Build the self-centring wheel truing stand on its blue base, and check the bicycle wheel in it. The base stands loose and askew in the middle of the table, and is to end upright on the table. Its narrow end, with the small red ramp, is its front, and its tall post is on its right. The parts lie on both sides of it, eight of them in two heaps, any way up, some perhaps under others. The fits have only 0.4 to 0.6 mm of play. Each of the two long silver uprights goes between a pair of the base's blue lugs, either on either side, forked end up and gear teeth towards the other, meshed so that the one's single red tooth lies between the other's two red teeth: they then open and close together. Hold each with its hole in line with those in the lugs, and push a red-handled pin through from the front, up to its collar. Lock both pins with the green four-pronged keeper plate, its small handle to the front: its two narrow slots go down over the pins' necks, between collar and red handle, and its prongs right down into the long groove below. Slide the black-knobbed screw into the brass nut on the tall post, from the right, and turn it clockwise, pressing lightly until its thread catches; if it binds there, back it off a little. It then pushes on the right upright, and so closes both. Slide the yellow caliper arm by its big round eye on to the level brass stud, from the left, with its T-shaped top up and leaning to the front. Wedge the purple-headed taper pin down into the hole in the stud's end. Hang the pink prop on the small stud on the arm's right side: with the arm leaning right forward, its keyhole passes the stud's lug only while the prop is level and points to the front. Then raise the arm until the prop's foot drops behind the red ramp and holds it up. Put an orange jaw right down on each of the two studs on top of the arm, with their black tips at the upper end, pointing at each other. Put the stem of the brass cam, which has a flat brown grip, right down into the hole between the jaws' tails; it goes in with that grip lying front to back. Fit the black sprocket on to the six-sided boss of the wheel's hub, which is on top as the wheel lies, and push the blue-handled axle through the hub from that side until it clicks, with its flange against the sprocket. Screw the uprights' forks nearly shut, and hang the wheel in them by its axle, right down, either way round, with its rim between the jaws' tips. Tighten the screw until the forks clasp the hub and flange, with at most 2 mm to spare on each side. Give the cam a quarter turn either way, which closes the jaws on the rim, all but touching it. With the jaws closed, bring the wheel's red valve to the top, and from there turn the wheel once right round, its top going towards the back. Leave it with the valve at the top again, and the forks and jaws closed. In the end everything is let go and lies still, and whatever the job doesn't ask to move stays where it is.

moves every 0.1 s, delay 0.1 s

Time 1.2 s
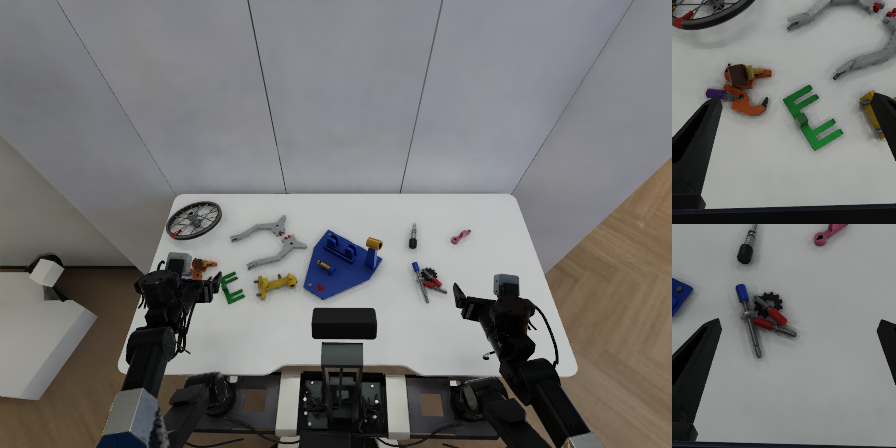C555 R578692337501550587599512492098 L412694350499557582600506497097

R477506528488497497500 L483511536488499497500
R475508527490497496500 L483514534488499496500
R474509524490496496500 L482514532490499496500
R482507516493497497500 L488510522493500498500
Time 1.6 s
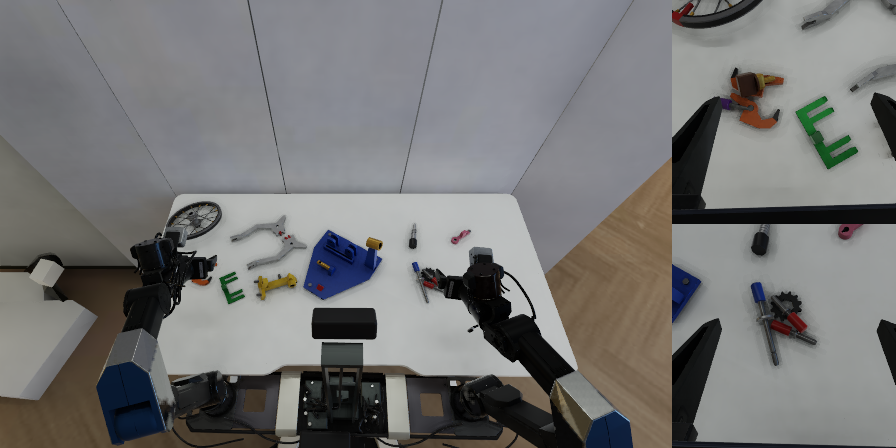C555 R568694349500562578600506495098 L405698364500569572600501499097

R485506512495498498500 L494506511496500499500
R486506510495499498500 L499502504
R486506510495498498500 L500497502
R488506509496499498500 L500497501
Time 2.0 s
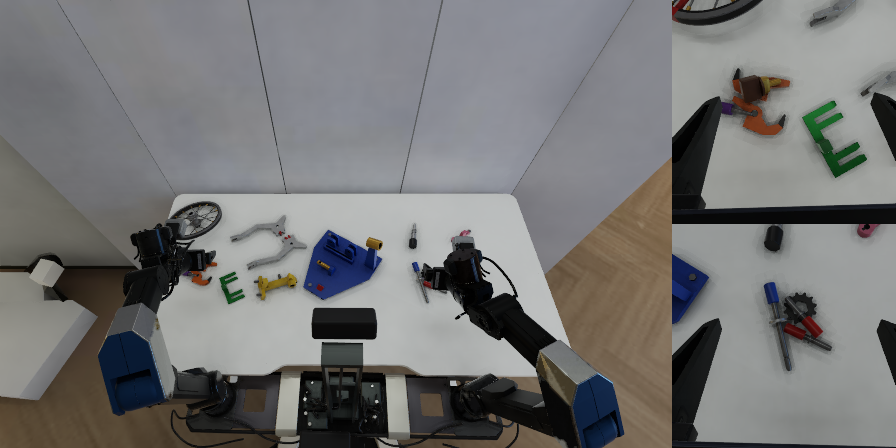C555 R563696353500567574600503497098 L403701367501573569600499499097

R491505507497499498500 L500497501
R492505505497499499500 L500498501
R493504505 L500498501
R493504505498500499500
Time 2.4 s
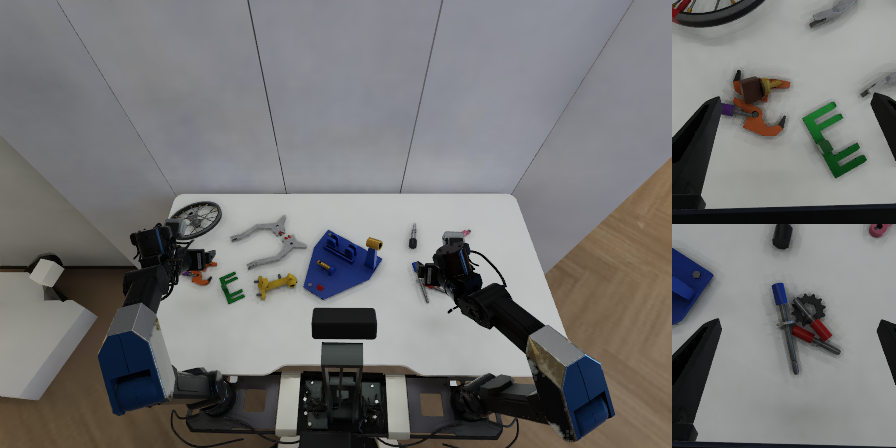C555 R561697355500569573600502498098 L403700367501572569600499499097

R493504505498499498500
R494504504497499499500
R497503502
R498502501
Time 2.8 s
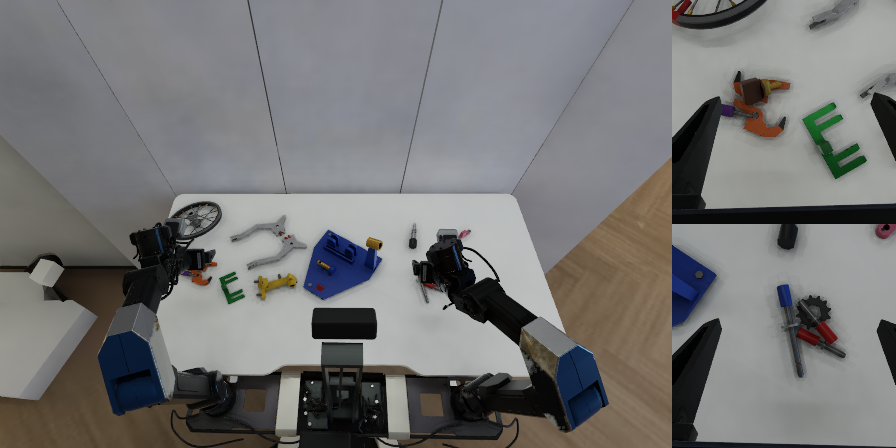C555 R559698357501570571600500499098 L403700367501572569600499499097

hold
hold
hold
hold
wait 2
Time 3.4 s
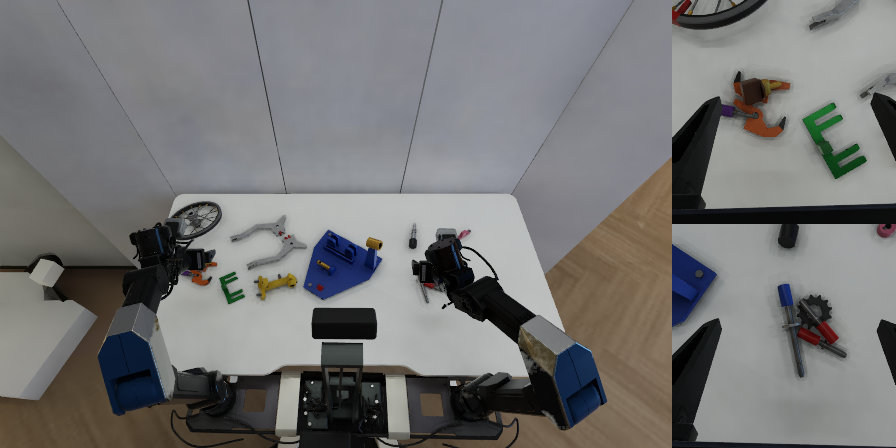C555 R559698357501570571600500499098 L403700367501572569600499499097

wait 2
R503509503496494500500
R506517507491487501500
R511521510489486501500
R512522510489487501500
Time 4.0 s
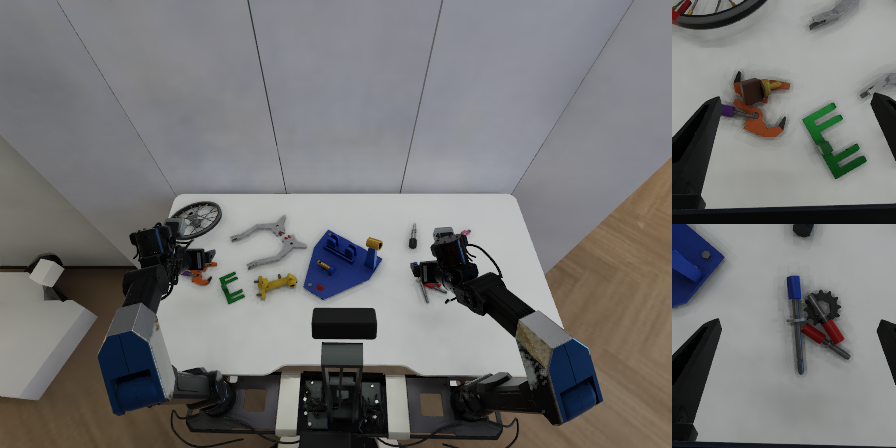C555 R559703358488577563599502516098 L403700367501572569600499499097

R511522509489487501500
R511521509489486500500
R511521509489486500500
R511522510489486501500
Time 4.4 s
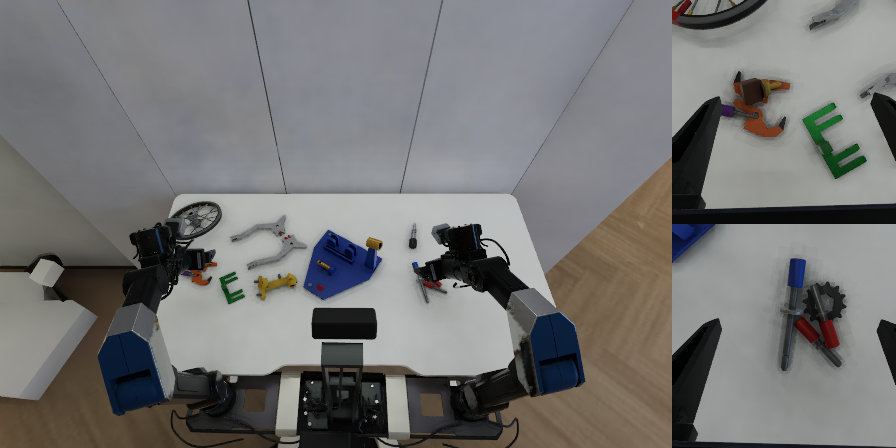C555 R561711361476585547593506537098 L403700367501572569600499499097

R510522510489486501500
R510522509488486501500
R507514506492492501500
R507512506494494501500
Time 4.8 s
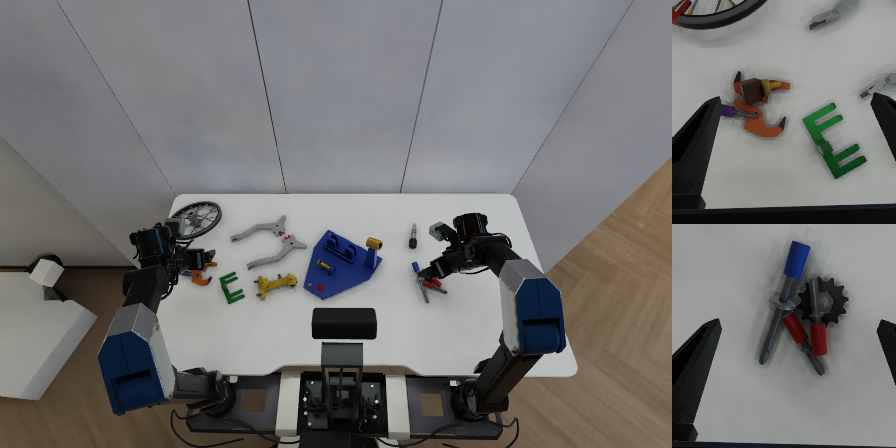C555 R564719364468590529584514552098 L403700367501572569600499499097

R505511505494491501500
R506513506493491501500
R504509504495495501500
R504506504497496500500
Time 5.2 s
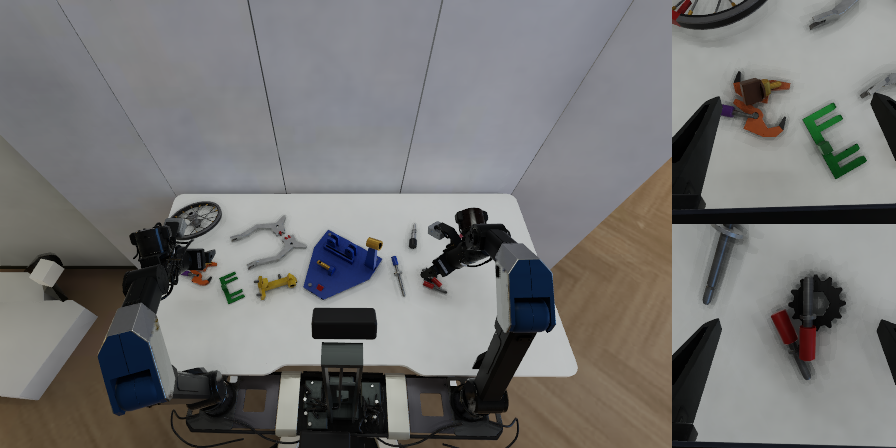C555 R565723365464591518578519560098 L403700367501572569600499499097

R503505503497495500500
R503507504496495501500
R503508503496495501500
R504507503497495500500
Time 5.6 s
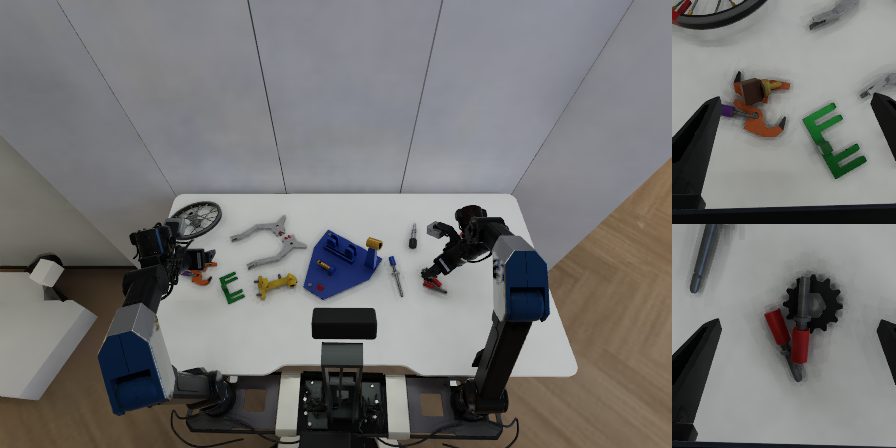C555 R566725366462592511573522565098 L403700367501572569600499499097

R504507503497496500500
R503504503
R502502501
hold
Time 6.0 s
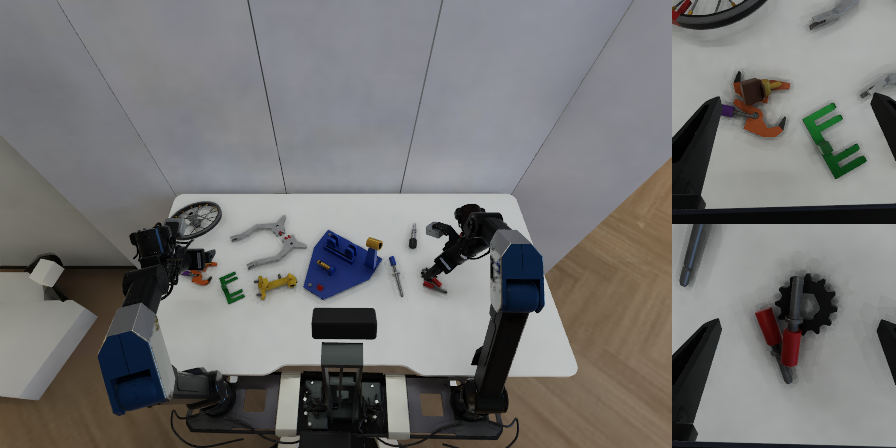C555 R567727367462592507570524567098 L403700367501572569600499499097

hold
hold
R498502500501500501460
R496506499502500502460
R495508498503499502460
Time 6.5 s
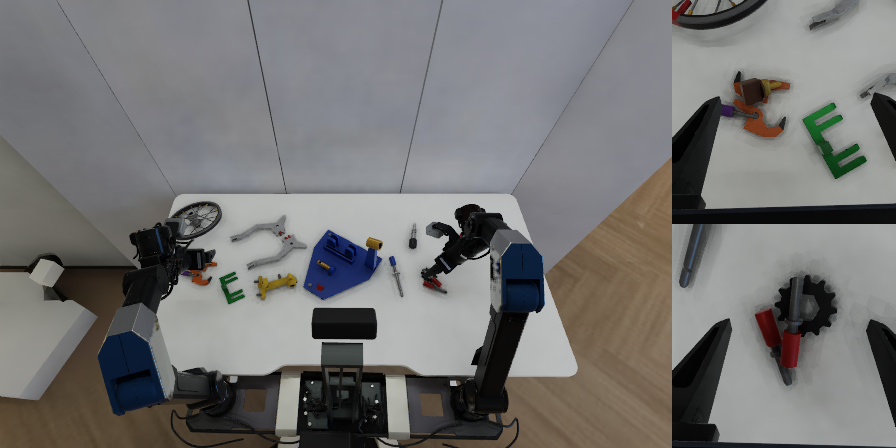C555 R566728367461592508570524567065 L403700367501572569600499499097

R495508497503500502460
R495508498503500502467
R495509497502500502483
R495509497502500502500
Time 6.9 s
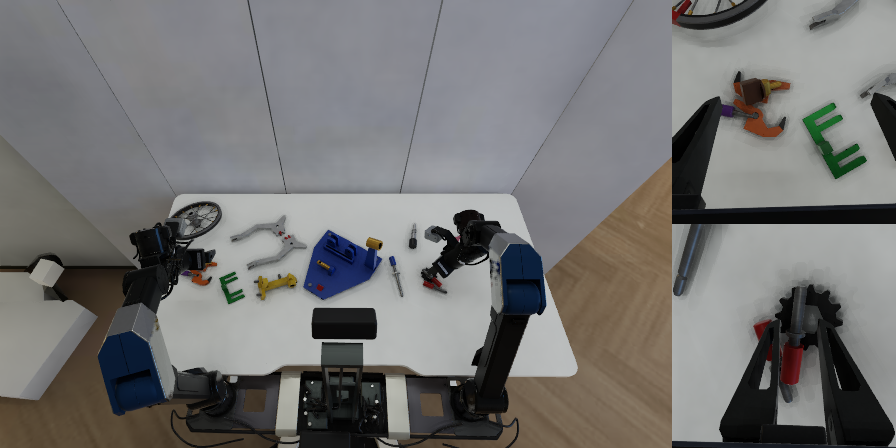C555 R565732366458590512569523568021 L403700367501572569600499499097

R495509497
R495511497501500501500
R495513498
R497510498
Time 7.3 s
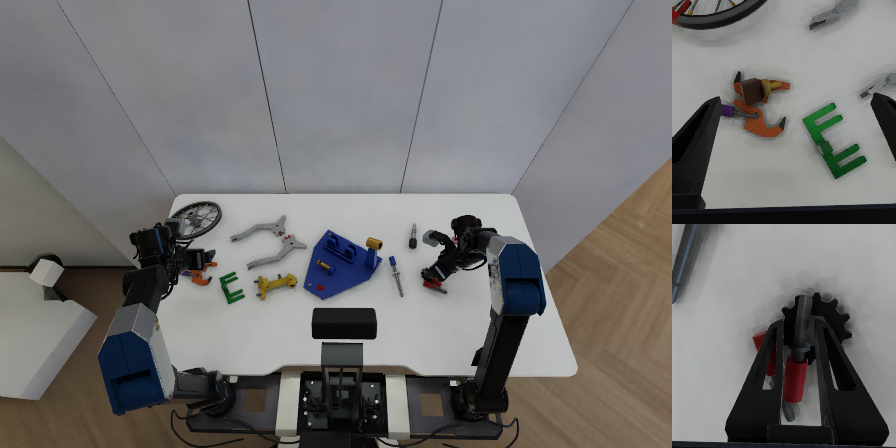C555 R563736366457589514569523569021 L403700367501572569600499499097

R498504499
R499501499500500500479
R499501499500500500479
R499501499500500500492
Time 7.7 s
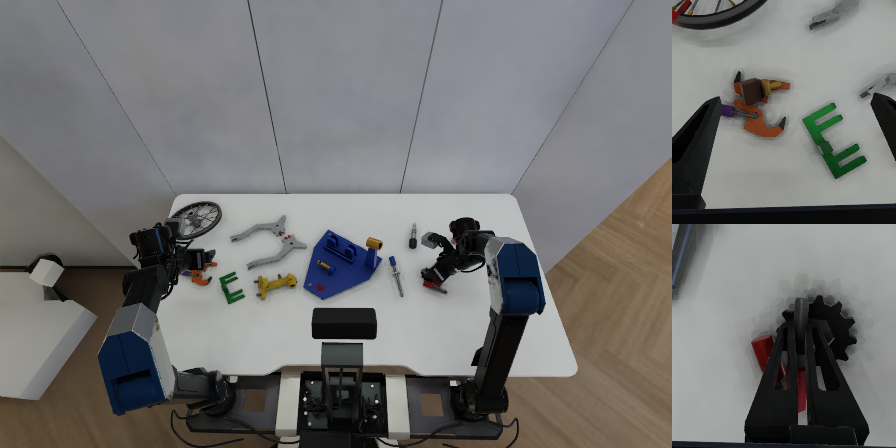C555 R563737366457589513569523569008 L403700367501572569600499499097

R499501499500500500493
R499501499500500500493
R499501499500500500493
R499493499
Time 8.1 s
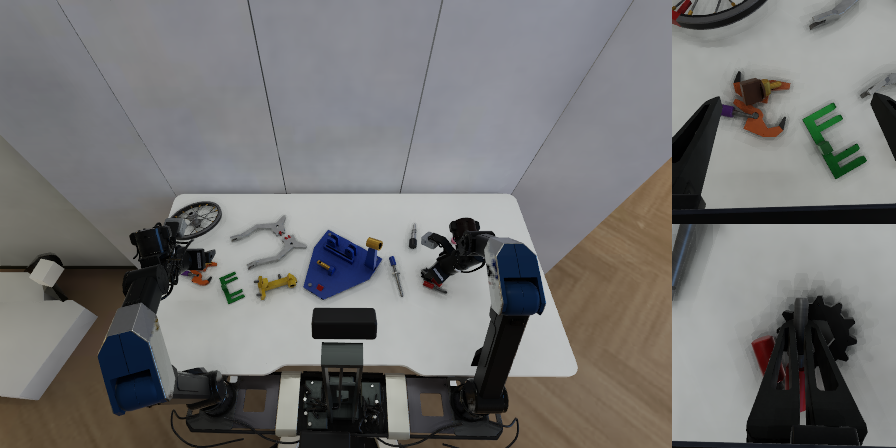C555 R563736366457589514569523569008 L403700367501572569600499499097

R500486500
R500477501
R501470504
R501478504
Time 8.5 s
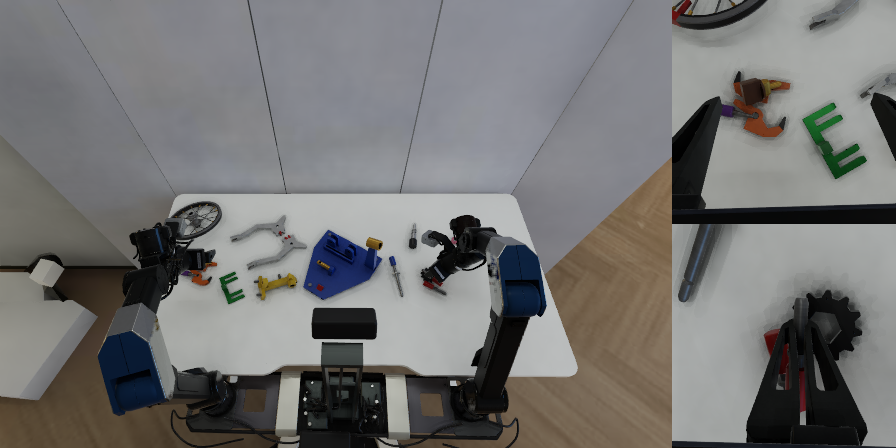C555 R563731365457589512569524568008 L403700367501572569600499499097

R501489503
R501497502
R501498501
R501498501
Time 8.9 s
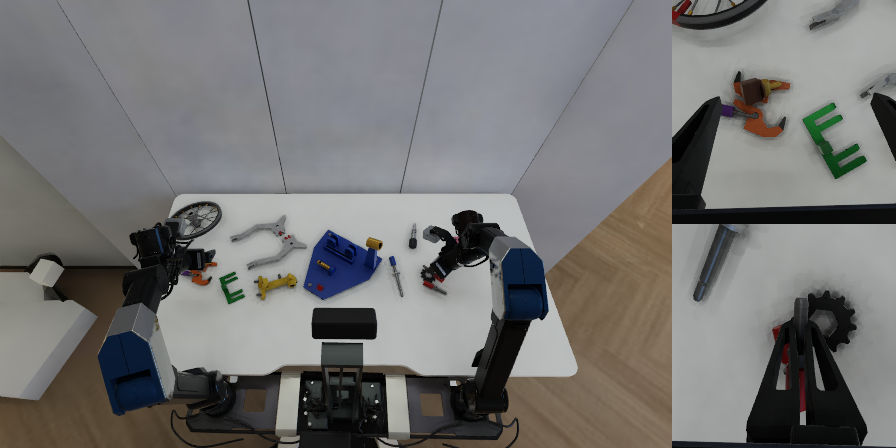C555 R563728365457589513569523569008 L403700367501572569600499499097

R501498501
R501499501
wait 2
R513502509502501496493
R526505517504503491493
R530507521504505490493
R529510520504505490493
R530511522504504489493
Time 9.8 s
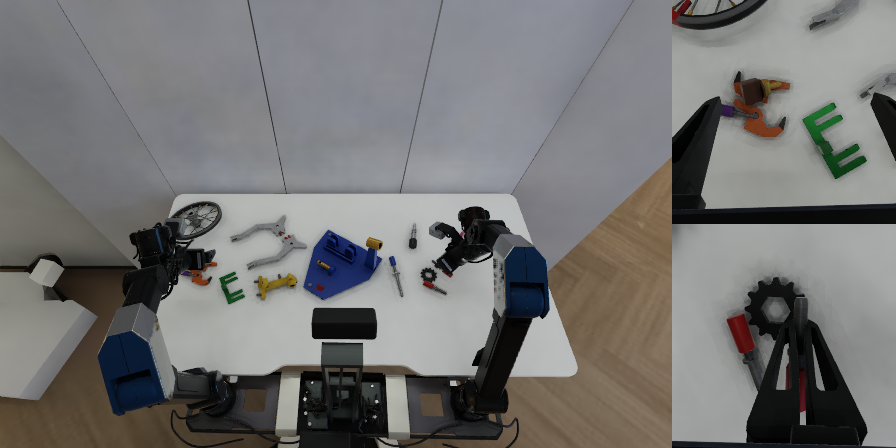C555 R573730372469593520574510566008 L403700367501572569600499499097

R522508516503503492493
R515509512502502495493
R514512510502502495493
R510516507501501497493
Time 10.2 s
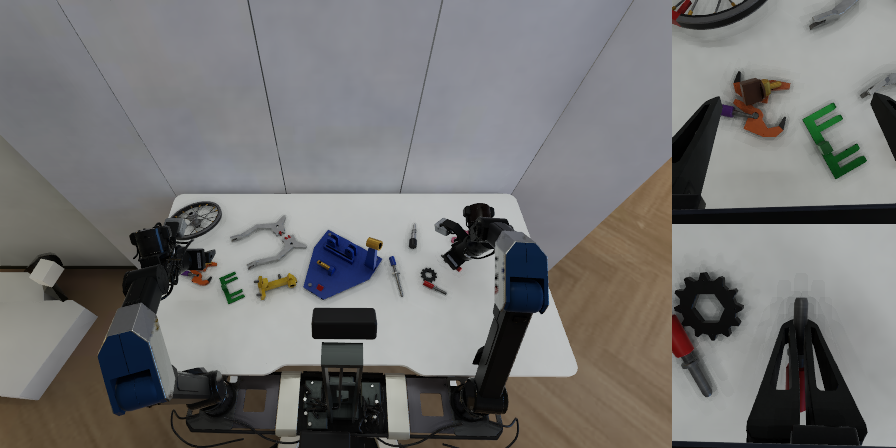C555 R579732377478595524577501564008 L403700367501572569600499499097

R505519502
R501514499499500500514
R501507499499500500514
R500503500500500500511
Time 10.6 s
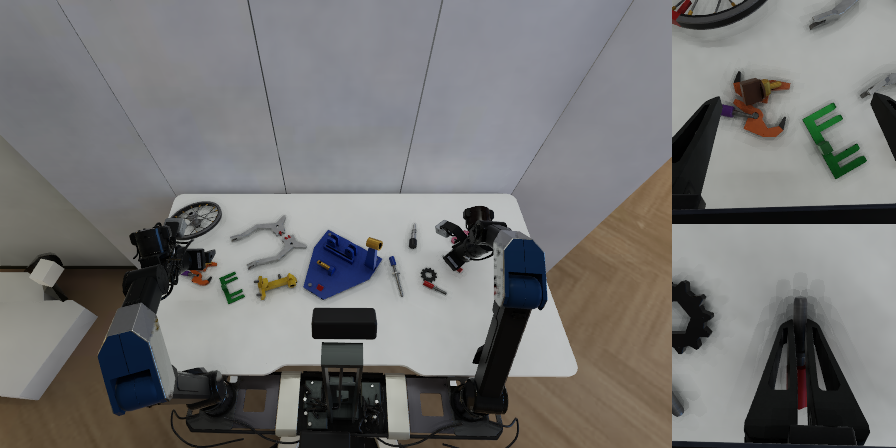C555 R581737378480595525577499563014 L403700367501572569600499499097

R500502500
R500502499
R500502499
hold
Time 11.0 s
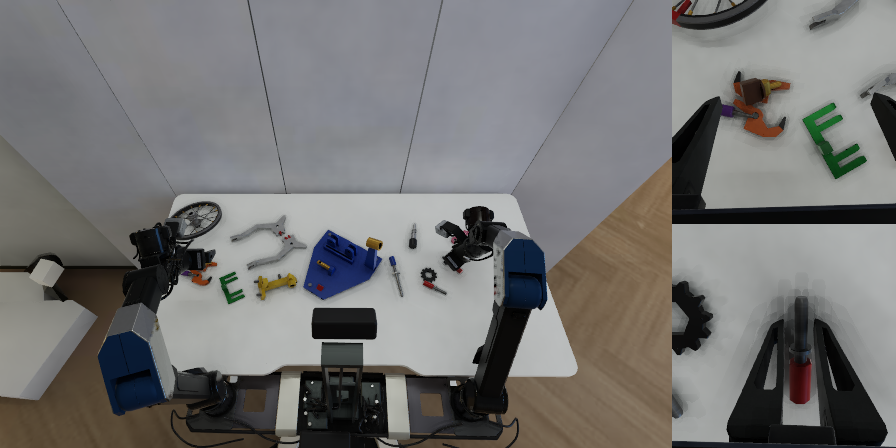C555 R581737378480595525577499563020 L403700367501572569600499499097

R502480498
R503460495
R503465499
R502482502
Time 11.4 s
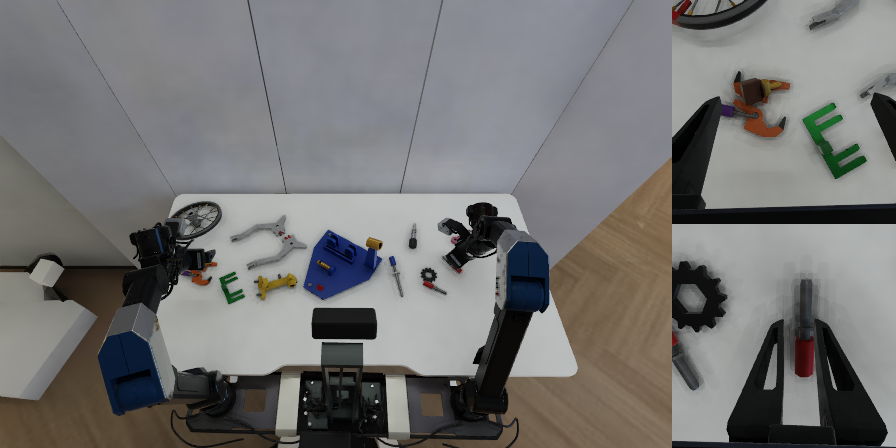C555 R582727377481595526578499563020 L403700367501572569600499499097

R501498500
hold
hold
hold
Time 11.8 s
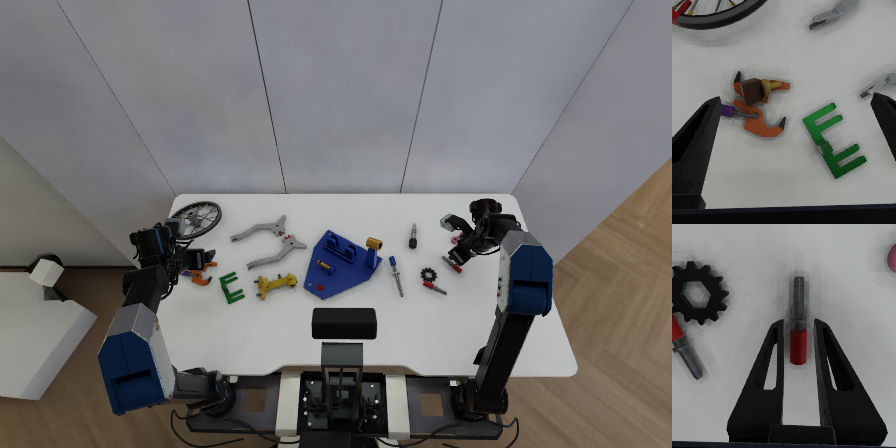C555 R582727377481595525578499563020 L403700367501572569600499499097

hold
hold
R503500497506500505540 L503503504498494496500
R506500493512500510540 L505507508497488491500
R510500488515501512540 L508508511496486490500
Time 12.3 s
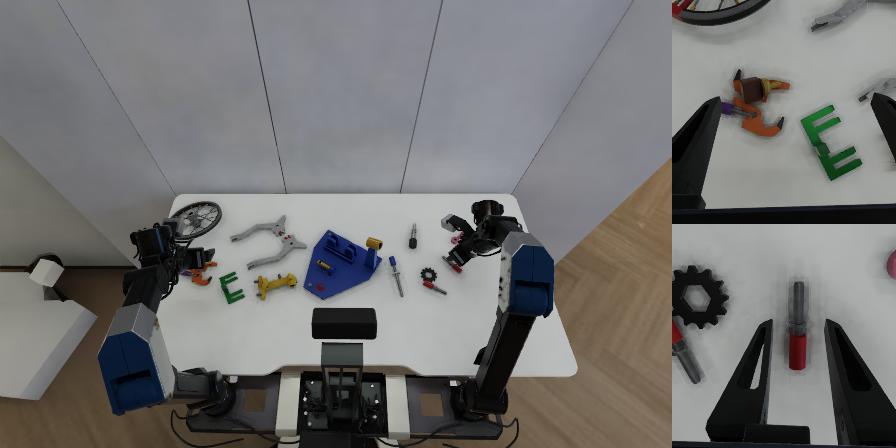C555 R583728376474591532577500564053 L404700368499572569599493508097

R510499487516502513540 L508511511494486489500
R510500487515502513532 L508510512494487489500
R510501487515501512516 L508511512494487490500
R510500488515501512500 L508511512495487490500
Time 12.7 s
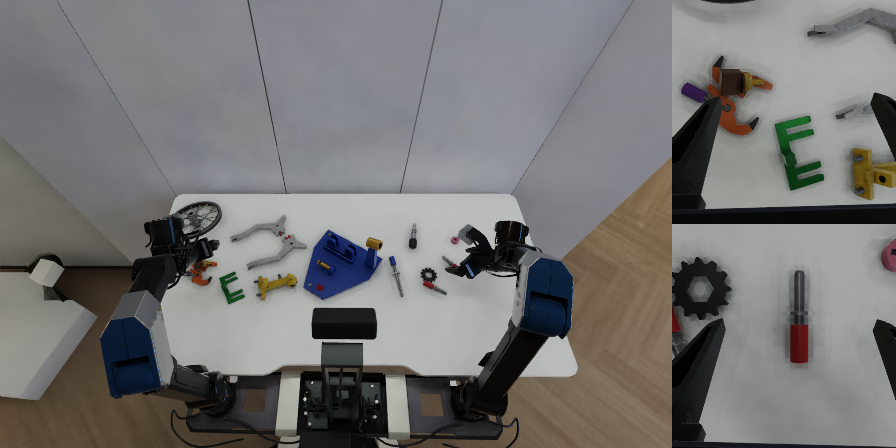C555 R586727373459576551577499564096 L406703372496577564593479530097

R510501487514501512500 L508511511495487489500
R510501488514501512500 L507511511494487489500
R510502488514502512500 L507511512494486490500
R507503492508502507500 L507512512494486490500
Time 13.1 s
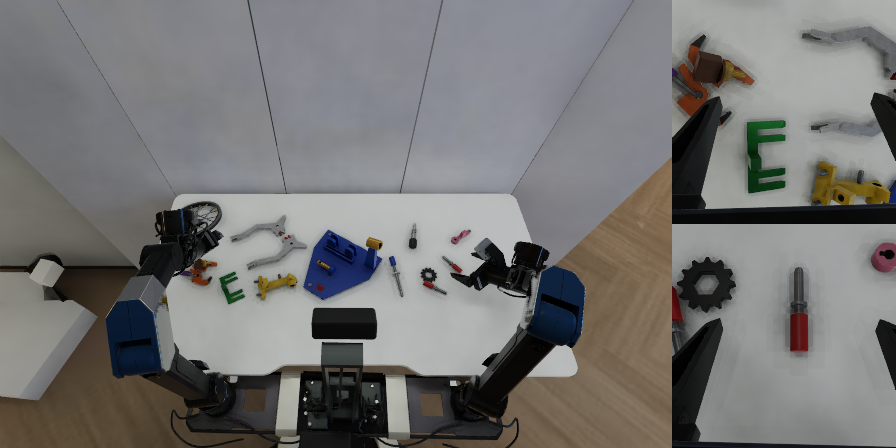C555 R589726369447555565577498564096 L408706376496581558580468550097

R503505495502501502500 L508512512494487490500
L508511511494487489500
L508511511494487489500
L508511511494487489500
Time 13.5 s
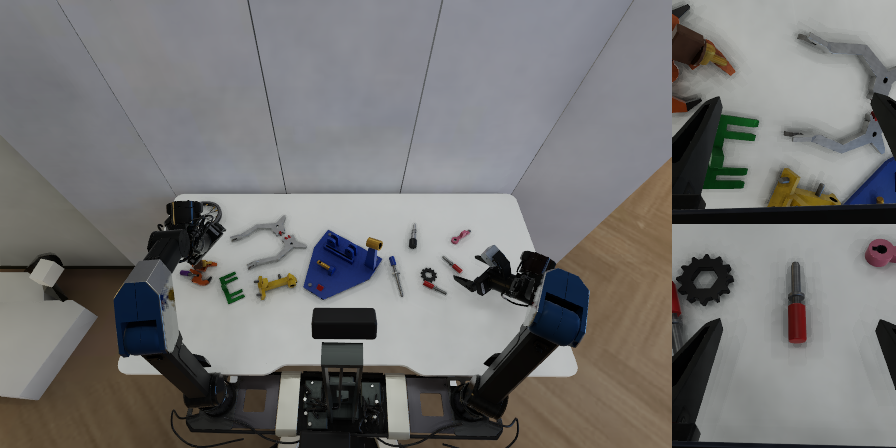C555 R590727368447553567578499563096 L410709379498586551562461568097

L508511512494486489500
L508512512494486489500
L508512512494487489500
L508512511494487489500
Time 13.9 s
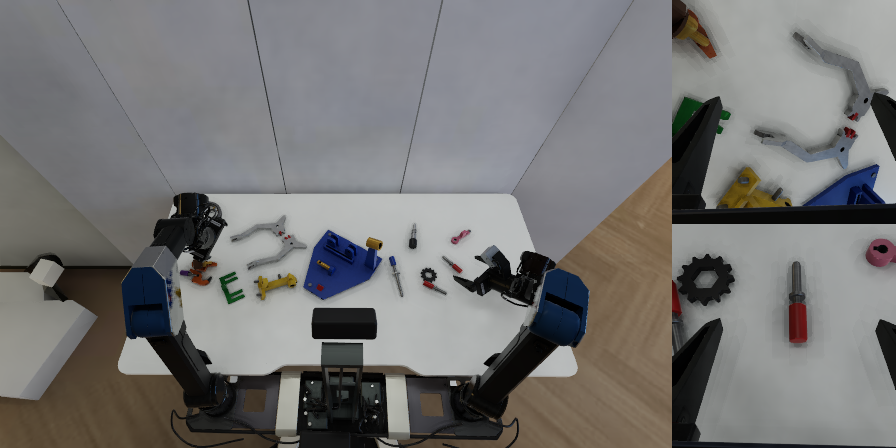C555 R590727368447553567578499563096 L413712384501589545540458581097

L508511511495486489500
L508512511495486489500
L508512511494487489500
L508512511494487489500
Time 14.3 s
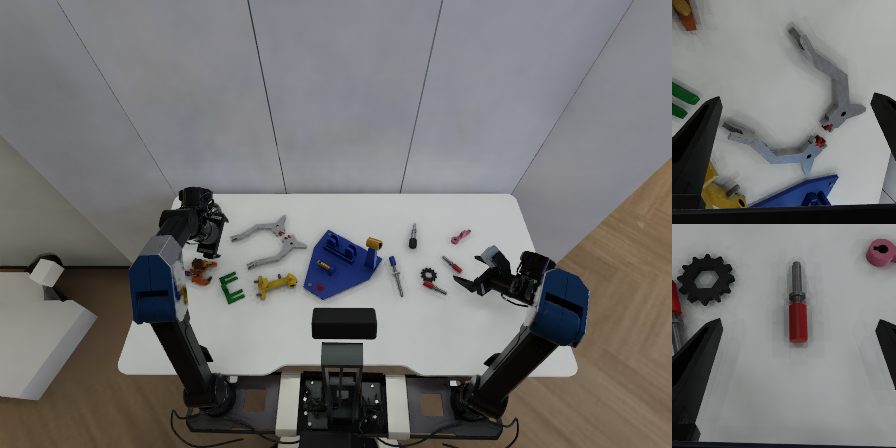C555 R590727368447553567578499563096 L415715387507591541515459590097

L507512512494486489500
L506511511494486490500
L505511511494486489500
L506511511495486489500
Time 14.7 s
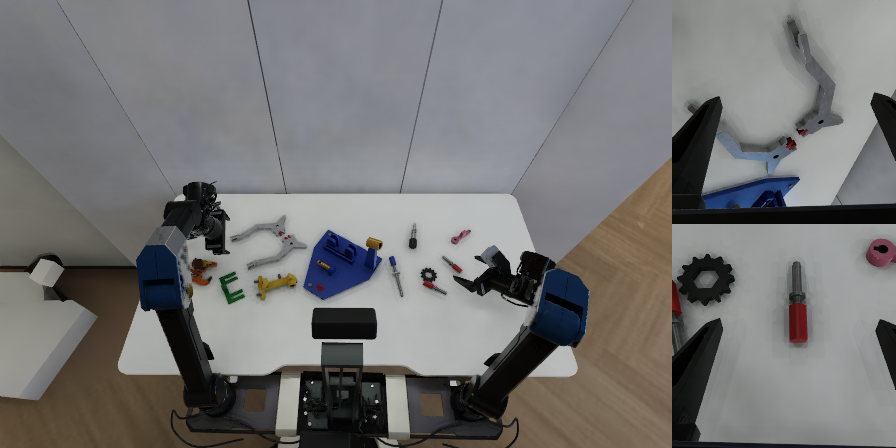C555 R590727368447553567578499563096 L418718392513592536490465593097

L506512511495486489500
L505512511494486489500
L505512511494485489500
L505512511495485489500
